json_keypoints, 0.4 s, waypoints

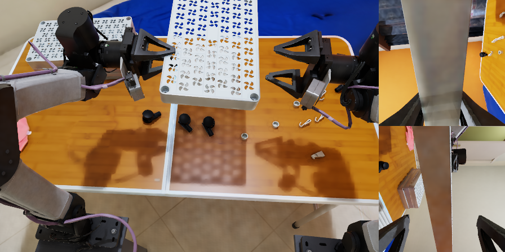R 322 -114 285, 6 100 0, 0 0 100, 77. L 322 105 294, 0 -100 1, 8 -1 -100, 34. Camera -73 2 704, 49 9 -87, 10 -99 -5
{"right": {"points": [315.1, -234.1, 285.1, 322.2, -114.6, 236.2, 322.1, -114.1, 332.9]}, "left": {"points": [321.3, 224.9, 293.5, 323.9, 104.7, 267.5, 319.5, 105.0, 321.0]}}

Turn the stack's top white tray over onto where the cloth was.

{"right": {"points": [315.1, -234.1, 285.1, 322.2, -114.6, 236.8, 322.0, -114.1, 332.4]}, "left": {"points": [324.2, 223.5, 283.1, 324.3, 103.5, 273.1, 324.3, 103.5, 293.1]}}
